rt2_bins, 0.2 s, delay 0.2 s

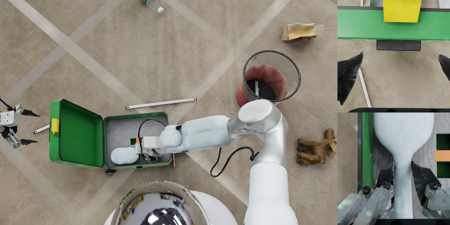R 345 82 80, 1 46 -89, 100 -2 1, 22. L 419 418 378, -1 -62 -78, -100 1 1, 92. Camera 99 -10 1425, 30 -3 -95, -10 -99 0

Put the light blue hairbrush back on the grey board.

0 128 128 128 128 128 128 128 128 128 128 128 128 128 1
